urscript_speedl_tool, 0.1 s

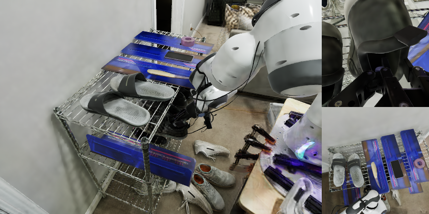R 58 701 611, -72 69 -5, -19 -28 -94, 23. Camera 641, 0 69 72, 100 0 0

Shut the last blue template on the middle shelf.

speedl(in_tool([-0.005, 0.002, -0.062, -0.06, -0.13, 0.01]), a=5)
rq_move(187)
